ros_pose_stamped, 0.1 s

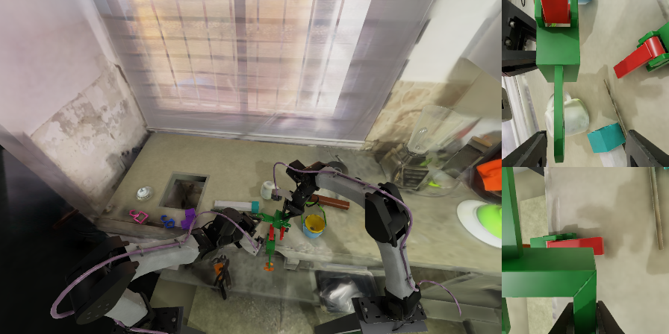R 317 -84 87, -29 49 -83, 88 -22 -43, 9. L 262 34 133, 45 -69 -56, -42 39 -82, 46. Camera -79 64 875, 64 -3 -77, -4 -100 0
right_pose: {position: {x: 0.3173, y: -0.0840, z: 0.0873}, orientation: {x: -0.780, y: -0.552, z: -0.025, w: 0.294}}
right_gripper: {position: 0.0093}
left_pose: {position: {x: 0.2621, y: 0.0336, z: 0.1325}, orientation: {x: -0.308, y: 0.828, z: -0.457, w: 0.104}}
left_gripper: {position: 0.0456}

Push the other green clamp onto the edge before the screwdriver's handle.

right_pose: {position: {x: 0.3162, y: -0.0789, z: 0.0858}, orientation: {x: -0.775, y: -0.547, z: -0.021, w: 0.315}}
right_gripper: {position: 0.0000}
left_pose: {position: {x: 0.2546, y: 0.0279, z: 0.1493}, orientation: {x: -0.289, y: 0.818, z: -0.489, w: 0.091}}
left_gripper: {position: 0.0461}
